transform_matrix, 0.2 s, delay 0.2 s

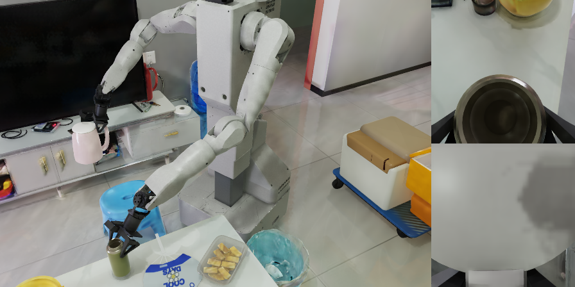R 373 -580 208, 25 -14 -96, -47 -88 1, 32. L 810 65 143, 69 -9 -72, -14 -99 -1, 71. Base. Camera 1336 932 1270, -65 -50 -56, -61 79 0
right matrix: 0.847 -0.469 0.249 0.373 -0.448 -0.883 -0.139 -0.580 0.285 0.006 -0.959 0.208; gripper: 0.032
left matrix: 0.713 -0.135 0.688 0.810 -0.103 -0.991 -0.088 0.065 0.694 -0.008 -0.720 0.143; gripper: 0.071
base: 0.000 0.000 0.000

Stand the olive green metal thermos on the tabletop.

right gripper: 0.000
left matrix: 0.706 -0.137 0.695 0.813 -0.102 -0.991 -0.091 0.062 0.701 -0.006 -0.713 0.149; gripper: 0.030
